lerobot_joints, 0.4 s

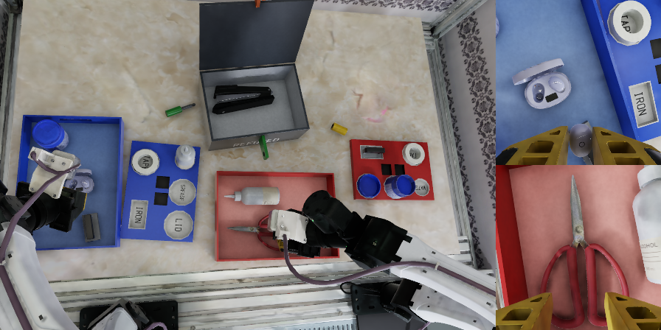R joints 52 83 47 -29 -14 -24, 169 -29 72, 7 46 -88, 98 -20 -2, 34. L joints 39 83 60 -60 27 52, 257 401 118, 35 -29 -89, -32 -93 18, 14. Camera 153 202 860, 20 -19 -96, -5 -98 19
{"right_j1.pos": 51.6, "right_j2.pos": 82.9, "right_j3.pos": 47.0, "right_j4.pos": -29.1, "right_j5.pos": -14.1, "right_j6.pos": -23.7, "right_grip.pos": 37, "left_j1.pos": 39.0, "left_j2.pos": 82.8, "left_j3.pos": 59.8, "left_j4.pos": -59.7, "left_j5.pos": 27.1, "left_j6.pos": 52.0, "left_grip.pos": 15}

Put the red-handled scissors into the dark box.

{"right_j1.pos": 51.6, "right_j2.pos": 86.5, "right_j3.pos": 51.6, "right_j4.pos": -35.7, "right_j5.pos": -12.2, "right_j6.pos": -29.3, "right_grip.pos": 38, "left_j1.pos": 40.9, "left_j2.pos": 82.5, "left_j3.pos": 50.8, "left_j4.pos": -40.9, "left_j5.pos": 24.6, "left_j6.pos": 51.9, "left_grip.pos": 0}
